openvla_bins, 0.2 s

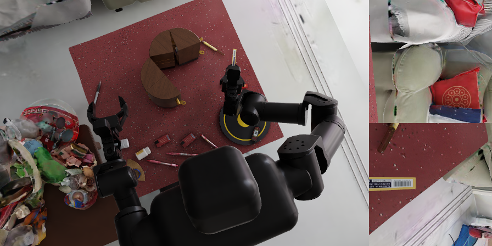R 216 -244 1305, 15 -72 67, 99 10 -11, 12. L -294 -98 1100, -21 -89 40, 98 -22 2, 94. Camera 1349, 0 -13 -99

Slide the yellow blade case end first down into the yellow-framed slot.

119 137 115 120 134 100 0 128 128 128 128 128 128 255
